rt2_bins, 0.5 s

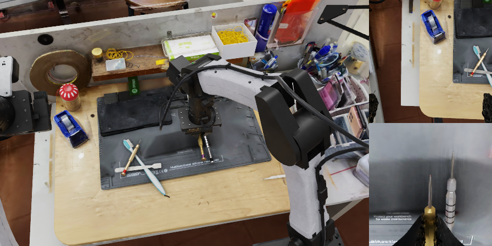R 337 -72 42, -3 -1 -100, -5 -100 1, 10. L 273 285 313, 47 0 -89, 0 -100 0, 94. Camera -105 56 813, 53 -11 -84, -19 -98 0

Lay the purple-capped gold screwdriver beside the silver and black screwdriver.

0 128 128 128 127 128 128 247 128 128 128 128 128 128 0
